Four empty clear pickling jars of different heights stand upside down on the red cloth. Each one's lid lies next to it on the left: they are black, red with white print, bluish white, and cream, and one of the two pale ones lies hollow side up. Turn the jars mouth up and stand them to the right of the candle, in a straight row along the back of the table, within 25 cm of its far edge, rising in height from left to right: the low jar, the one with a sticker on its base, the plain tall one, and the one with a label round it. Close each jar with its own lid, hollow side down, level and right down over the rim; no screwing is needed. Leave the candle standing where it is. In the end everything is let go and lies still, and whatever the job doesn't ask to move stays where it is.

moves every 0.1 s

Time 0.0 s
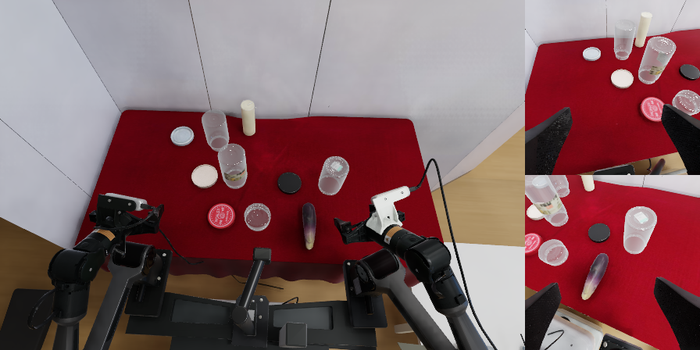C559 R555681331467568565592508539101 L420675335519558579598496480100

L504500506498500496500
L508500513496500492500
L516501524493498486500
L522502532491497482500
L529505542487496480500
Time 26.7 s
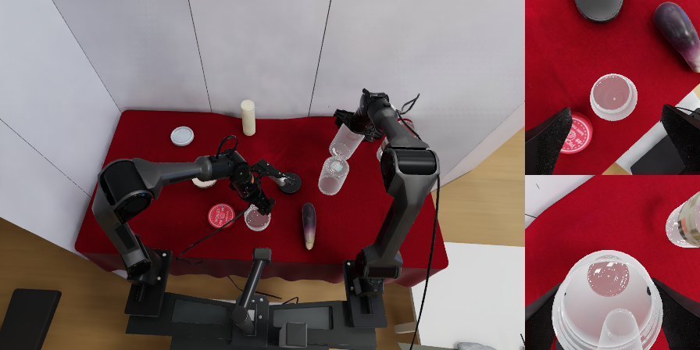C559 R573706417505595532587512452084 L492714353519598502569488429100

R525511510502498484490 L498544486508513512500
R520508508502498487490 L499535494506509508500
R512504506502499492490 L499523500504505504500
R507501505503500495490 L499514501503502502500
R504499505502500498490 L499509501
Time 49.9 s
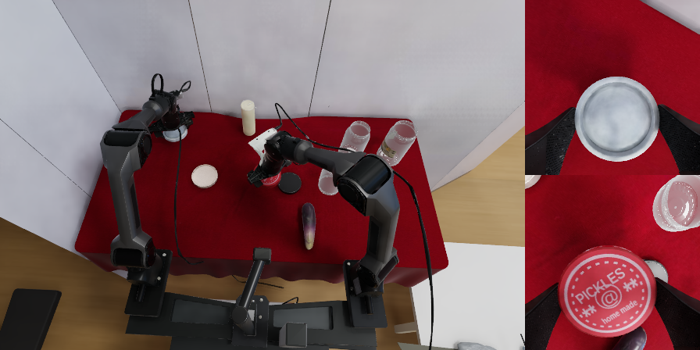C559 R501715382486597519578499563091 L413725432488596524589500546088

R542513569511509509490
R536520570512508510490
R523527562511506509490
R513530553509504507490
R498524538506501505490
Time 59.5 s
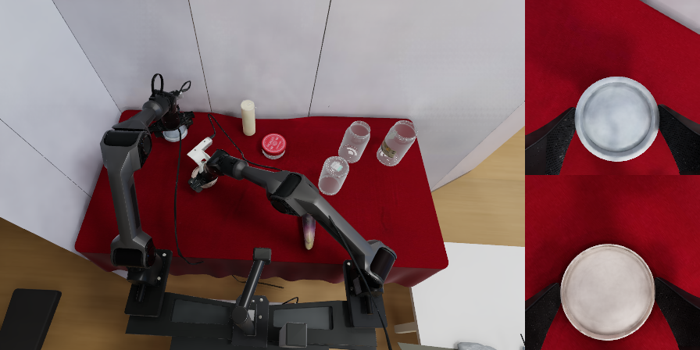C559 R442739392464588530563500578099 L413725432488596524589500546088

R500498503
R500498503
R500498503
R500498502
R501499502
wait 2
R500500500499501500481
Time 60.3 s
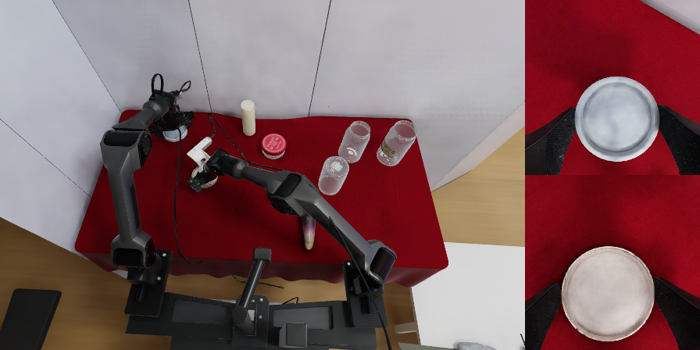C559 R441739393463588530563500578096 L413725432488596524589500546088

R500500500499500500481
R501500500499500500488
R502502499499500499488
R502502499500500499488
R503492500
R505483500499501499490
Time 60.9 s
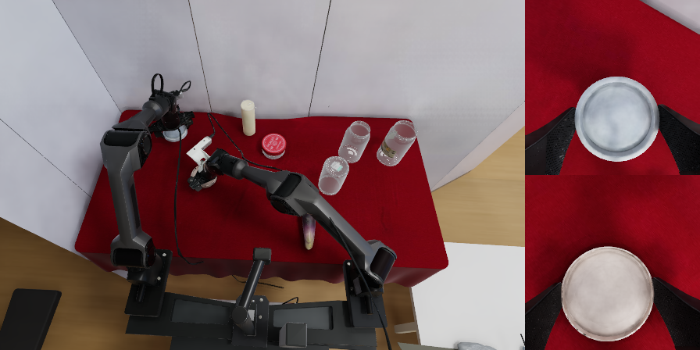C559 R441738392463588530563501578093 L413725432488596524589500546088

R520474506497503499490
R533467511496505499490
R550464516495508500490
R562464519494510500490
R570465518495511500490
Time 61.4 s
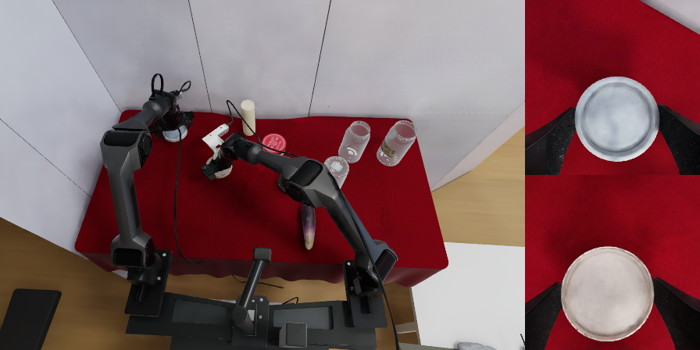C559 R456727396467590527569504572093 L413725432488596524589500546088

R572465517497512501490
R573467515498512502490
R574468514499512502490
R575471512500512502490
R576472511501512501490
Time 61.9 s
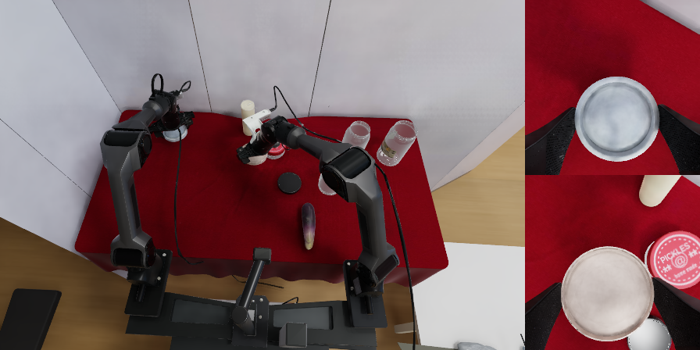C559 R487714401471591528581508558093 L413725432488596524589500546088

R577474509502512501490
R578476508502512501490
R579478507503512501490
R579479506504512501490
R579481505505512501490
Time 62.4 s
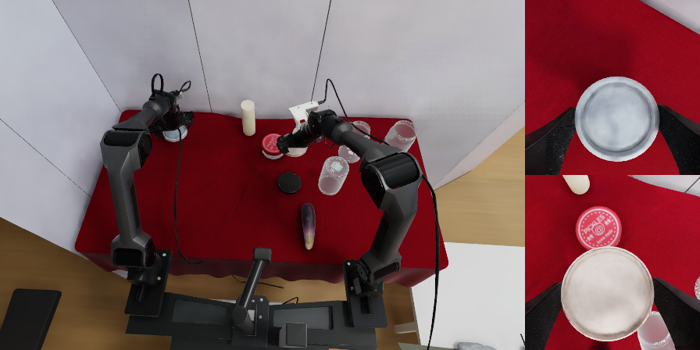C559 R524703404477591536591507541093 L413725432488596524589500546088

R579482504506512501490
R580484503506512501490
R581485501507512500490
R581486500507512500490
R580487499508512500490
